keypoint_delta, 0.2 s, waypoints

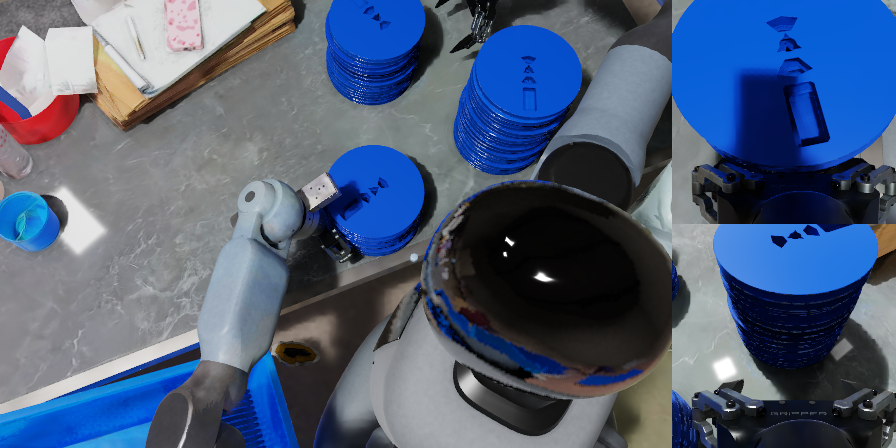R 209 1227 834, -60 79 -14, -23 -1 97, 103. L 10 1304 449, 37 90 21, 48 0 -88, 103. Camera 1311, 0 94 33, 100 0 0

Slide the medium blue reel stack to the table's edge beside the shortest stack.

R500501500499499500500499500 L475459485504498503506497504
